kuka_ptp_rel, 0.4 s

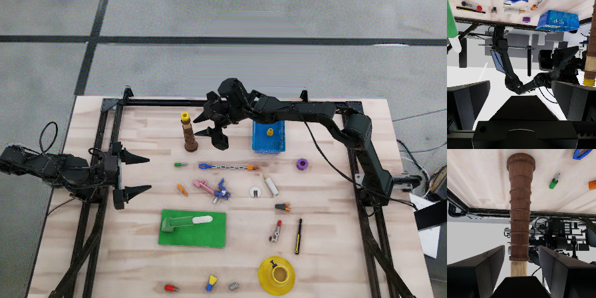R joints -26 127 94 -1 -28 -19, 192 115 142, -10 87 -48, -99 -13 -2, 42. L joints -18 0 13 -26 -27 -10, 13 249 196, 17 -96 -20, 98 19 -7, 79. Camera -296 25 1045, 42 0 -91, 1 -100 0

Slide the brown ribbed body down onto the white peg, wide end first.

R: PTP_REL {A1 -0.22, A2 1.57, A3 1.42, A4 -0.49, A5 -0.41, A6 -0.44}
R: GRIP(42.5)
